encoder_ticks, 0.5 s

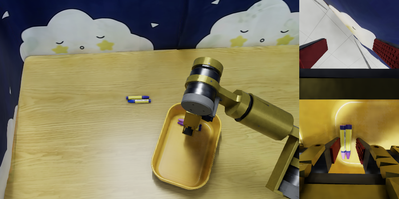R joints -55 103 -151 88 23 -113 0, 431 -116 21, 7 -2 -100, -93 36 -7, 32. L joints -152 -63 118 -115 -87 143 -31, 362 437 288, -5 -1 -100, -68 -73 5, 83. Camera 43 26 934, 47 -2 -88, -5 -100 0
1420,3220,324,3045,2307,761,2053,32,316,1335,3385,735,1053,3676,1699,83

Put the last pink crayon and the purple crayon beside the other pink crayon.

1418,3220,329,3047,2312,758,2054,34,316,1335,3385,735,1053,3676,1699,83
